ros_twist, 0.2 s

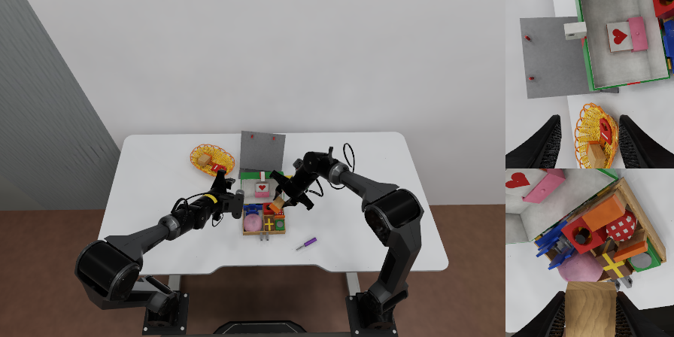R 295 -45 138, -6 42 -91, -57 -76 -31, 30. L 318 114 180, 71 -40 -58, -58 14 -80, 42. Camera -156 42 1027, 54 0 -84, 1 -100 0

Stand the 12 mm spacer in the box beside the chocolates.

right_twist: {linear: {x: -0.015, y: 0.098, z: 0.045}, angular: {x: 0.18, y: 0.09, z: -0.20}}
right_gripper: {position: 0.018}
left_twist: {linear: {x: -0.165, y: -0.108, z: 0.033}, angular: {x: 0.34, y: -0.69, z: -1.06}}
left_gripper: {position: 0.043}
